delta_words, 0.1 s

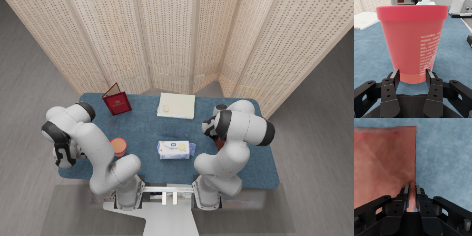R 304 1226 507, 7 97 -22, -95 0 -32, 9. L -442 1222 406, 91 39 17, 17 2 -98, 43. Camera 1264, 1 88 48, 100 -2 0

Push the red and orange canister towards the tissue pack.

R left 38 up 12 near 29 tipnear 1 cw 6 tipleft 2 close 9 L right 86 up 8 away 6 tipnear 1 close 40
